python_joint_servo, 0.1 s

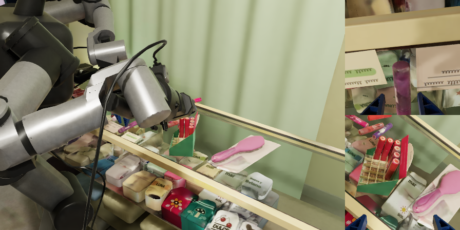R joints 47 -57 -61 -123 57 -67 14, 270 -372 221, 63 52 -58, 76 -56 32, 60. L joints -106 28 -93 -115 -98 -72 -38, 258 -22 42, 14 4 -99, -27 96 0, 30. Camera -156 -1016 648, 47 74 -48, 84 -54 -1
right.servo_j([0.817, -0.990, -1.070, -2.146, 0.989, -1.167, 0.249])
right.gripper.move(0.060)
left.servo_j([-1.844, 0.493, -1.619, -2.007, -1.716, -1.256, -0.656])
left.gripper.move(0.030)

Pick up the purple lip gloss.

right.servo_j([0.783, -1.019, -1.048, -2.122, 0.988, -1.188, 0.189])
left.servo_j([-1.844, 0.484, -1.634, -2.001, -1.722, -1.244, -0.661])
left.gripper.move(0.029)
